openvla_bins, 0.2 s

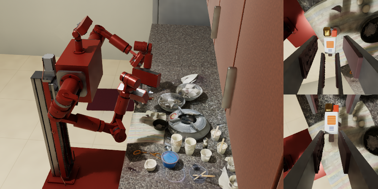R -15 55 1910, 24 47 85, 87 28 -41, 19. L 9 21 1934, -12 92 38, 87 28 -41, 35. Camera 1254, 0 -83 -56

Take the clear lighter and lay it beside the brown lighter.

128 128 128 128 128 128 36 127 131 129 128 128 128 95
